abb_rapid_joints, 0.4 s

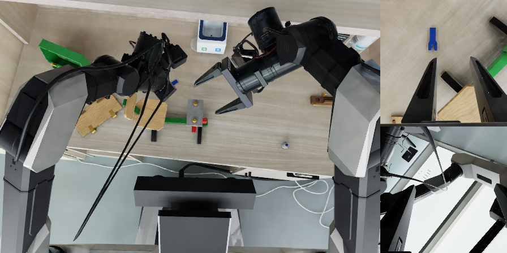R joints 26 126 -122 63 49 51, 352 -40 271, -28 79 -54, -50 -60 -62, 82. L joints -31 128 -96 17 -1 22, 446 65 129, 32 -35 -88, -77 -64 -3, 32. Camera 152 -2 830, 23 0 -97, 2 -100 0
T_ROB_R: MoveAbsJ [26.3,126.3,-121.9,62.9,48.6,51.2], vmax, fine, tool0;
T_ROB_R: g_MoveTo 82.3;
T_ROB_L: MoveAbsJ [-30.7,128.1,-95.6,17.1,-0.7,22.5], vmax, fine, tool0;
T_ROB_L: g_MoveTo 31.8;

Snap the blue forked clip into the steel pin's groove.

T_ROB_R: MoveAbsJ [25.9,128.4,-126.3,67.0,49.0,48.9], vmax, fine, tool0;
T_ROB_R: g_MoveTo 81.8;
T_ROB_L: MoveAbsJ [-27.0,145.5,-119.6,27.1,-3.2,28.1], vmax, fine, tool0;
T_ROB_L: g_MoveTo 32.3;
